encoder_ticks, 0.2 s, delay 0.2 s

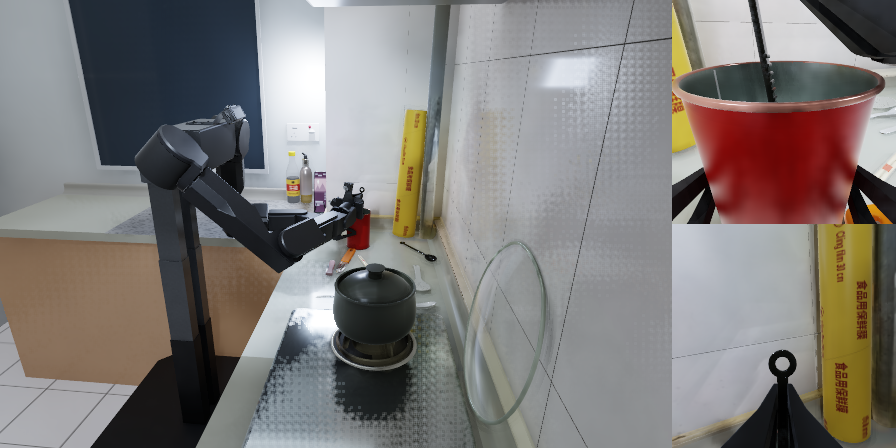R joints -43 -10 71 -62 -43 4 -16, 438 308 192, 37 89 25, 93 -36 -9, 7. L joints -7 -18 12 92 18 -26 2, 429 305 69, 97 -25 0, -25 -97 0, 85. Camera 516 -1138 614, -11 93 -34, 99 11 0
1554,1933,2857,1343,1563,2090,1864,7,1967,1842,2184,3096,2256,1755,2068,85

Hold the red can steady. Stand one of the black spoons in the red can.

1554,1933,2857,1343,1562,2090,1864,24,1967,1842,2184,3096,2256,1755,2068,77
